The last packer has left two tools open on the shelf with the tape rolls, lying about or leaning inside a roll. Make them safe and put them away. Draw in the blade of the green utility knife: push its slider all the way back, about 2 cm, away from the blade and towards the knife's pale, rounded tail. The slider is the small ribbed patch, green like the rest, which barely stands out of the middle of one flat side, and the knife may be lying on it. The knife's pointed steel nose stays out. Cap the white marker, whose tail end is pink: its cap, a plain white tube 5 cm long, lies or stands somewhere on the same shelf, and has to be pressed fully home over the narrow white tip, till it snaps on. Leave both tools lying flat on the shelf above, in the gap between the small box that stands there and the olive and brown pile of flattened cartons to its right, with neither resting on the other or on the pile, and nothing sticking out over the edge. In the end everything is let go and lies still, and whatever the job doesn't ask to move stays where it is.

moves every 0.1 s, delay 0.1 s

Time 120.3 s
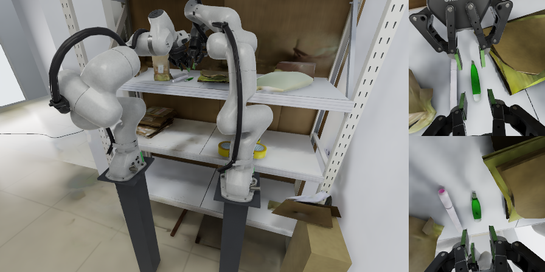C528 R478550553480585451592500462040e530514481 L473550540525574562592501461040e407550401

hold
L500497500
L499497500
L499498500
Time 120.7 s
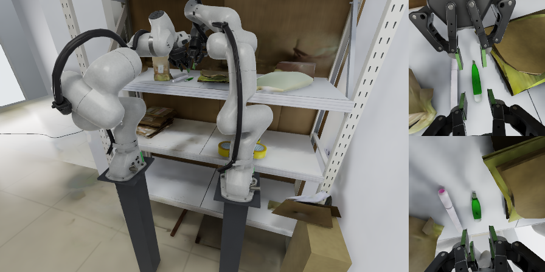C528 R478550553480585451592500462040e530514481 L473550540526574562592501461040e408551400

hold
hold
hold
hold
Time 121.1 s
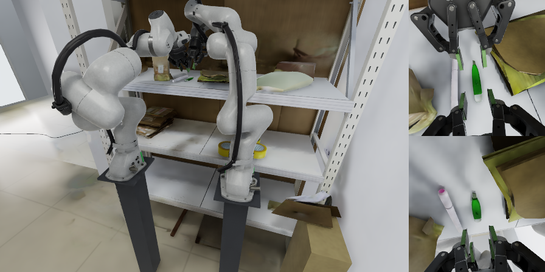C528 R478550553480585451592500462040e530514481 L473550540526574562592501461040e408551400

hold
hold
hold
hold
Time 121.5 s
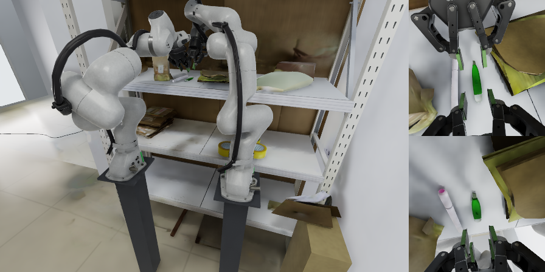C528 R478550553480585451592500462040e530514481 L473550540526574563592501461040e408551400

hold
hold
hold
hold
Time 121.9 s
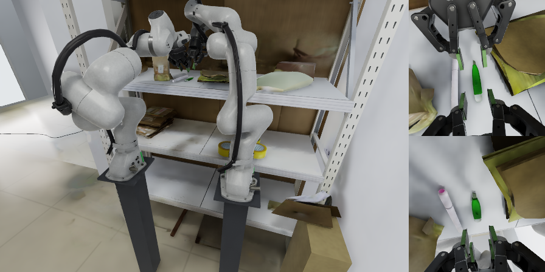C528 R478550553480585451592500462040e530514481 L473550540526574563592501461040e408551400

hold
